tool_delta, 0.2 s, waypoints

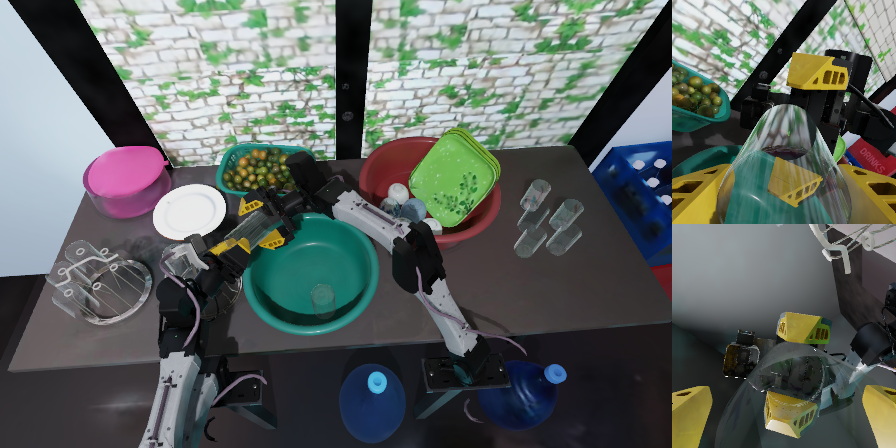R -216 708 485, -84 13 -53, 35 87 -35, 90. L -249 707 441, 47 -7 88, 66 -64 -40, 60. Camera 995, -2 82 57, 100 3 0

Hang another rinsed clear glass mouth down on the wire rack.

R503492479501504496501 L513507487502501503460
